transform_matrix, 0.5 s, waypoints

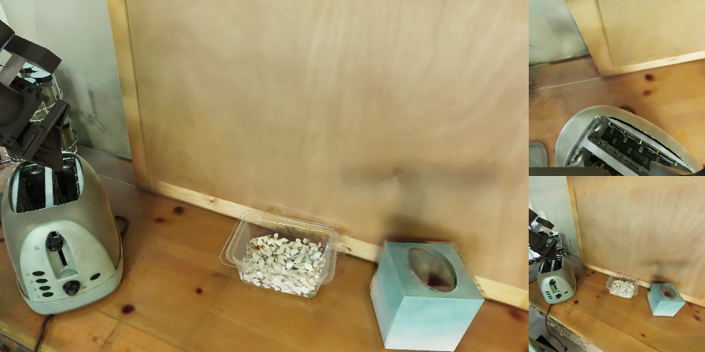R 357 -32 222, 65 1 -76, -10 -99 -10, 73. Camera 65 -574 540, 75 35 -56, 44 -90 4
matrix: 0.752 -0.099 0.651 0.357 -0.139 -0.990 0.009 -0.032 0.644 -0.097 -0.759 0.222; gripper: 0.073

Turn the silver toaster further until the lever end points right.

matrix: 0.686 -0.546 0.481 0.347 -0.493 -0.835 -0.243 -0.040 0.535 -0.070 -0.842 0.215
